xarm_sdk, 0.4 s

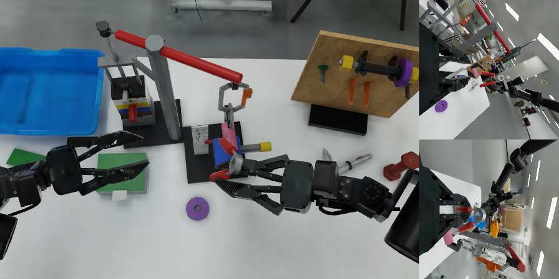R 357 -4 294, 20 94 -26, 98 -19 9, 17. L 403 147 287, 30 -94 -15, -86 -20 -46, 39. Camera 171 15 1012, 33 0 -94, 1 -100 0
right.set_servo_cartesian([356.7, -4.1, 293.7, 161.5, -74.1, 97.1])
right.set_gripper_position(140)
left.set_servo_cartesian([403.2, 147.0, 286.6, -108.0, -60.7, -146.3])
left.set_gripper_position(325)

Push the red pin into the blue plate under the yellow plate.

right.set_servo_cartesian([390.8, -117.0, 265.9, 193.3, -69.5, 40.5])
right.set_gripper_position(29)
left.set_servo_cartesian([432.1, 165.0, 238.1, -149.5, -65.4, -79.6])
left.set_gripper_position(372)
